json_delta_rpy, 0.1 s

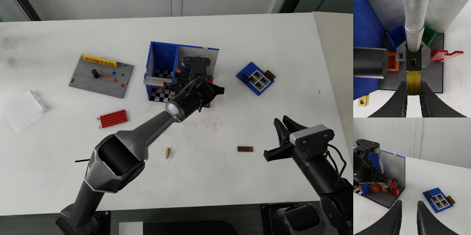R 223 -231 304, 89 26 -37, 28 -96 1, 16. L 413 -41 124, 48 -3 -87, -9 -100 -1, 13. Camera 4 38 957, 35 -2 -94, -3 -100 1

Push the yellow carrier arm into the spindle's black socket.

{"right": {"grip": 0.17}, "left": {"position": {"x": 0.4, "y": -0.5, "z": -0.2}, "grip": 0.00}}
